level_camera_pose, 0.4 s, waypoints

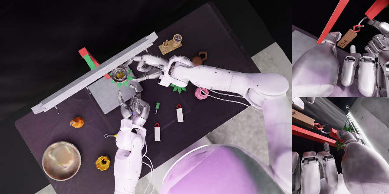R -61 812 154, -85 0 -53, 52 -18 -83, 36, tips -52 -72 197, -50 -118 197, -27 -77 97, -7 -80 91, 11 -88 81. L -81 877 99, -49 -23 84, 84 12 52, 42, tips -51 71 195, -51 122 196, -27 77 97, -6 80 92, 12 87 83. Camera 1045, 0 100 8, 100 0 0
R485703289415500447552482417036t500500500i500500500m500500500r500500500l500500500 L480719275451477584584512552042t500500500i500500500m500500500r500500500l500500500

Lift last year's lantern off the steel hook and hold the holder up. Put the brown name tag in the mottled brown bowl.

R485703288415500447552482417036 L482720277447482583585500553042
